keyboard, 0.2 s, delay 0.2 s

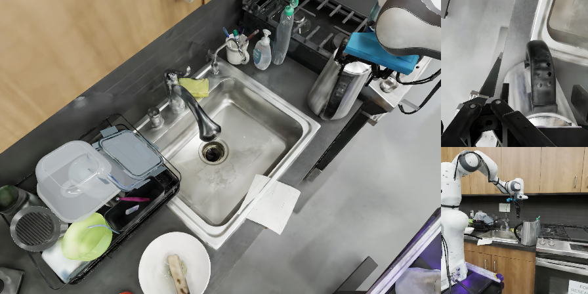R 359 594 507, 0 100 -1, -88 0 48, 71. Camera 977, 1 89 45, 100 -1 0

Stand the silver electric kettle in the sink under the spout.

> d2 f2 w3
